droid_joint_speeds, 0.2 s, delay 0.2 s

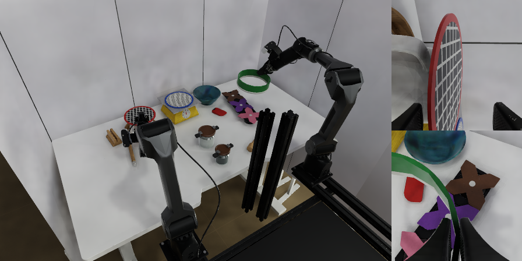R joints -20 85 -75 36 54 -57, 398 -335 232, 64 29 -71, 41 -91 0, 6. L joints -7 110 -50 13 -48 -96, 501 213 111, 95 -27 -18, 17 -6 98, 52. Camera -393 497 848, 64 -40 -66, -53 -85 0

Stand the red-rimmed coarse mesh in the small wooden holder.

[0.00, 0.00, 0.00, 0.00, 0.00, 0.00, 1.00, 0.01, 0.00, 0.00, 0.02, 0.01, -0.02, 0.61]
